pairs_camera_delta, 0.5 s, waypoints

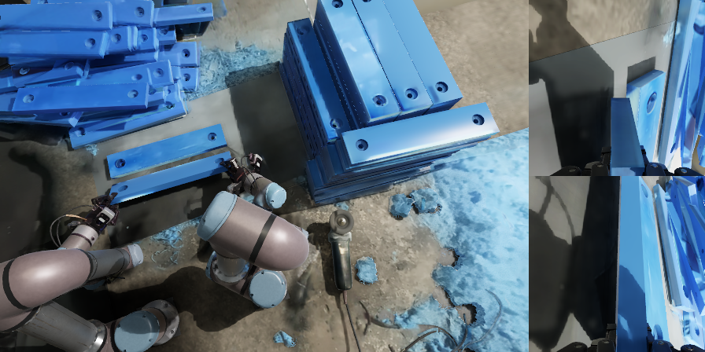R -157 -38 1258, -64 -36 68, -19 -79 -59, 26. L -571 84 1218, 19 -62 76, -18 -78 -59, 26. Camera 1265, 0 -29 -96

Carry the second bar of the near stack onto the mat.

R: position x=-3 y=+3 z=+5 rotation rx=-0.2 ry=-0.2 rz=+0.0 grip=-26 | L: position x=+0 y=+1 z=+5 rotation rx=+0.0 ry=+0.1 rz=+0.2 grip=-26
